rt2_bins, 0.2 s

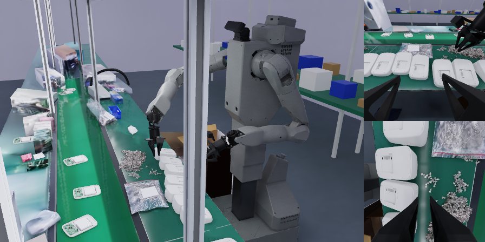R 635 71 96, 1 28 -96, 100 1 2, 25. L 451 256 139, 93 1 -36, 1 -100 -1, 89. Camera 1057 1634 883, -32 -88 -34, -94 34 0

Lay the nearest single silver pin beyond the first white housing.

0 133 129 127 127 128 130 184 128 128 128 128 128 128 2
